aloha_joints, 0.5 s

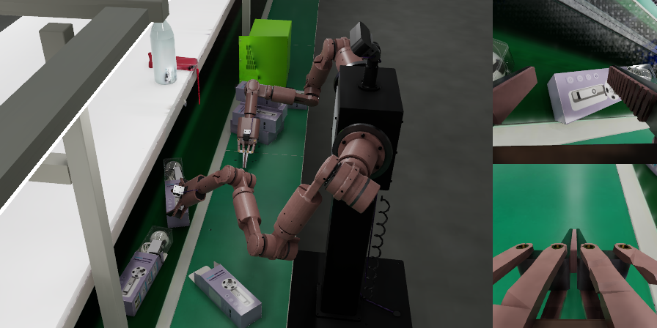R joints -86 64 103 -92 78 94 -79, 367 -246 46, 1 70 -71, 100 -1 0, 0. L joints -116 -91 141 -93 11 67 -85, 575 106 105, 67 -32 -66, 0 -90 44, 80. Camera 114 1551 1291, 11 -82 -56, -99 -14 0
[-2.027, -1.596, 2.467, -1.622, 0.191, 1.172, -1.476, 0.99, -1.494, 1.124, 1.796, -1.598, 1.369, 1.645, -1.386, 0.00]

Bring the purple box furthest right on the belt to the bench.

[-2.026, -1.417, 2.547, -1.643, 0.103, 0.913, -1.232, 1.00, -1.494, 1.124, 1.796, -1.598, 1.369, 1.645, -1.386, 0.00]
